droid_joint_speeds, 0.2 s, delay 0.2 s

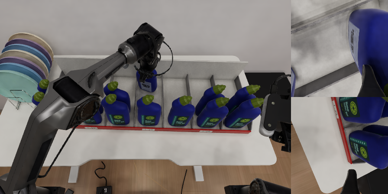R joints -18 48 -42 10 66 -97, 176 -326 309, 36 0 -93, 90 -25 35, 60. L joints -41 140 -131 12 73 -113, 436 -15 187, 25 -2 -97, 91 -35 24, 34. Camera 1 4 725, 51 -1 -86, -1 -100 1

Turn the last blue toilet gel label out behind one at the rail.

[0.00, 0.00, 0.00, 0.00, 0.00, 0.00, 0.40, -0.03, -0.13, 0.18, -0.13, 0.01, 0.00, 1.00]
